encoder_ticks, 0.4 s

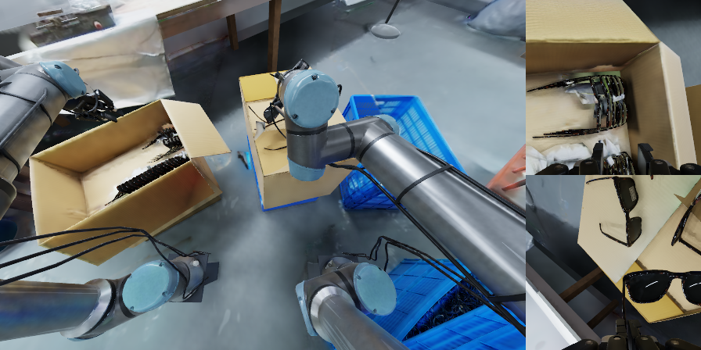R joints 107 -99 114 -165 -103 -46, 542 -66 790, 87 2 -50, -42 57 -70, 6. L joints 114 -80 91 -113 -115 -184, 550 568 652, 34 -32 -89, 35 -83 43, 35. Camera 69 -3 1108, 45 1 -89, 1 -100 0
3266,926,3350,168,872,1521,6,3344,1142,3078,767,737,-50,35

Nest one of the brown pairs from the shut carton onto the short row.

3278,878,3434,74,855,1444,0,3344,1142,3078,767,737,-50,34
